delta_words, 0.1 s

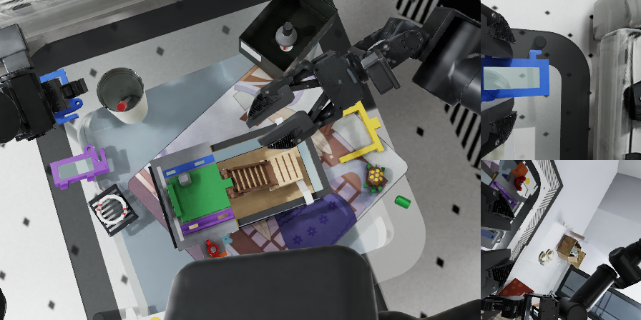R 30 881 239, -83 25 -50, -56 -41 72, 23. L -349 1092 363, -9 92 38, 94 -5 35, 50. Camera 1174, 0 98 21, 100 0 0

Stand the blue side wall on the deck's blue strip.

R right 13 down 4 near 16 tipaway 2 cw 4 tipleft 3 close 1 L right 7 up 32 near 3 tipnear 2 cw 4 tipright 3 close 42
